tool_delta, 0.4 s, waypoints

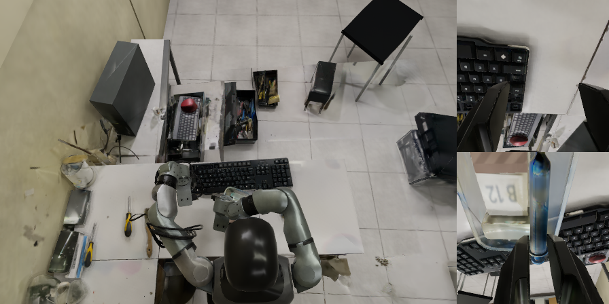R -20 976 221, 7 97 25, -97 0 26, 13. L -190 988 290, -12 99 2, -98 -12 -18, 59. Camera 1096, -2 91 40, 100 2 0

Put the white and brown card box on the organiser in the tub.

R504501513498500498487 L500500500500500500499
